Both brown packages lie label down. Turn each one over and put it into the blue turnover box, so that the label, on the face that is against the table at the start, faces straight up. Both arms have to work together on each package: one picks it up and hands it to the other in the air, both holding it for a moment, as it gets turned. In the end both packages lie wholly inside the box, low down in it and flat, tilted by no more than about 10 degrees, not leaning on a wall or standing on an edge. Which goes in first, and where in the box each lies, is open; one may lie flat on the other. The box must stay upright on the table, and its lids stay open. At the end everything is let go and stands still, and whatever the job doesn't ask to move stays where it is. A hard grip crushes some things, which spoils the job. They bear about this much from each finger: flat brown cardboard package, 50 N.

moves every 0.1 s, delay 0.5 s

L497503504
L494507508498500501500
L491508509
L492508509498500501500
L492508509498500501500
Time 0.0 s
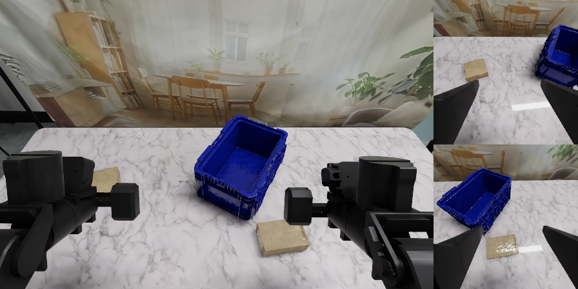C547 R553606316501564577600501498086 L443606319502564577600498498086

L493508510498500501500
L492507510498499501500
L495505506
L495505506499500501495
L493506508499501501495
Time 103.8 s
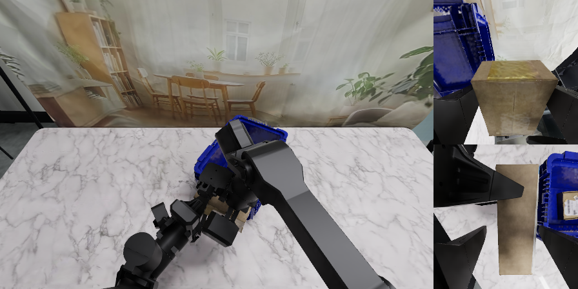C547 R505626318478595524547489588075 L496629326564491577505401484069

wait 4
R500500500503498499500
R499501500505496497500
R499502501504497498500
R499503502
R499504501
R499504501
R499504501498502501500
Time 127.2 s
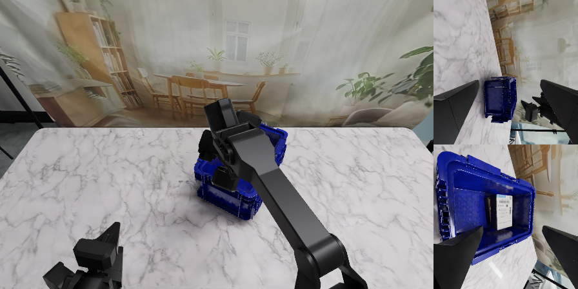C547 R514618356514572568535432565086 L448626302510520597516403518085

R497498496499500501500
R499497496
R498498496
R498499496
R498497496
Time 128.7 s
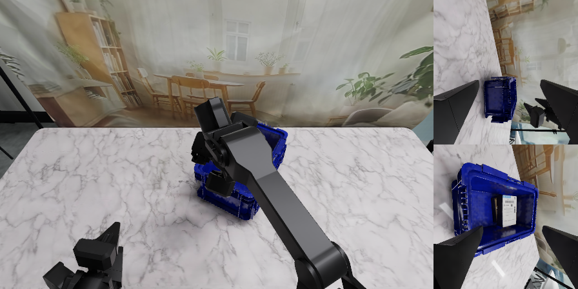C547 R511615351513574566535434567086 L448626302510520597516403518085

hold
hold
hold
hold
hold
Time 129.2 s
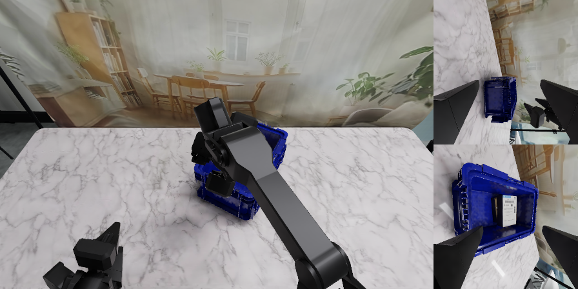C547 R511615350513574566535434567086 L448626302510520597516403518085

hold
hold
hold
hold
hold
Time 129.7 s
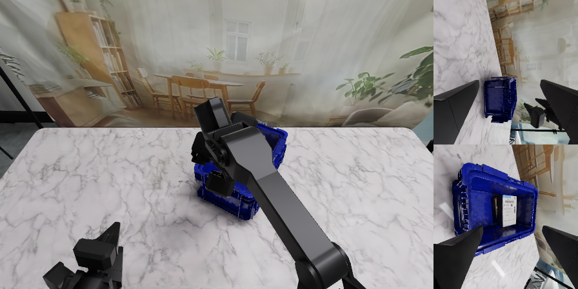C547 R511615350513574566535434567086 L448626302510520597516403518085

hold
hold
hold
hold
hold
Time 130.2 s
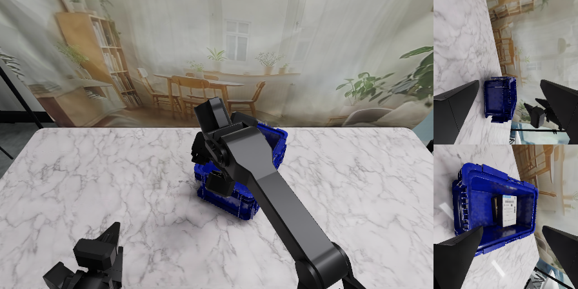C547 R511615350513574566535434567086 L448626302510520597516403518086

done
